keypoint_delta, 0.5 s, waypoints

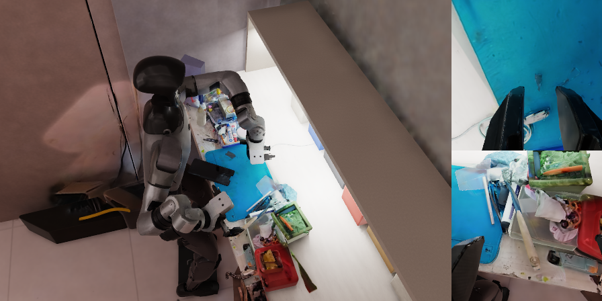R 27 1044 581, 72 59 37, 46 0 -89, 81. L 104 1169 892, -2 100 1, -100 -2 -2, 21. Camera 1196, 0 78 62, 100 0 0

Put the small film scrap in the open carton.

R500500500500500500500500500 L499515500495501501504501501
